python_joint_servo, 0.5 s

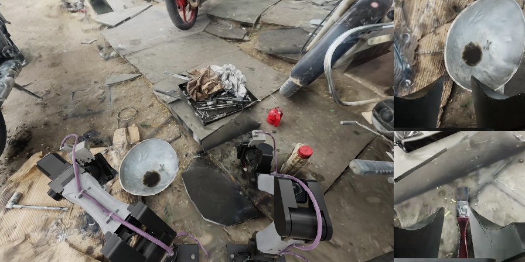R joints -7 93 32 43 -13 3, 425 -171 61, 95 11 -29, 8 -99 -12, 38. L joints 57 83 73 -49 33 17, 247 384 152, 69 5 -72, 39 -87 31, 43. Camera -53 64 763, 64 -2 -77, -2 -100 1
right.servo_j([-0.120, 1.620, 0.563, 0.754, -0.228, 0.056])
right.gripper.move(0.038)
left.servo_j([0.994, 1.455, 1.267, -0.858, 0.584, 0.293])
left.gripper.move(0.043)

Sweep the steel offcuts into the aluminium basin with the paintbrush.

right.servo_j([-0.117, 1.546, 0.615, 0.688, -0.217, 0.058])
right.gripper.move(0.039)
